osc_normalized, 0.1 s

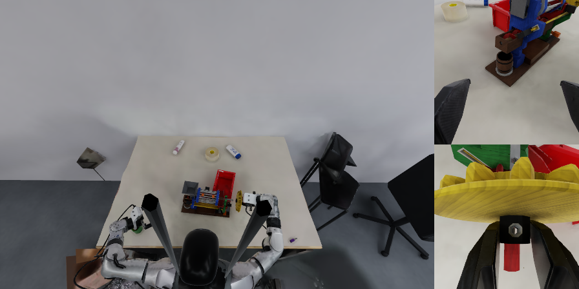R 352 -168 136, 22 70 -68, 96 -5 26, 22. L 253 273 167, 58 -75 -32, -79 -61 2, 81. Camera -49 -47 1061, 65 3 -76, 6 -100 1

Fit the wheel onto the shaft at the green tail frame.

[0.001, 0.009, 0.001, 0.000, 0.000, 0.000, 0.99, 0.000, 0.000, 0.000, 0.000, 0.000, 0.000, -0.99]
